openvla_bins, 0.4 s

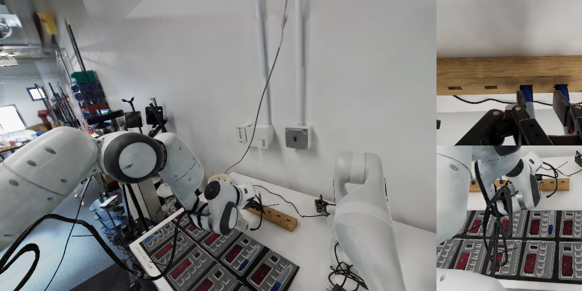R 182 286 852, 60 38 70, -71 -14 69, 37. Camera 644, -16 -93 -34

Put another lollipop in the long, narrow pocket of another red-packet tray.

128 128 128 128 128 128 107
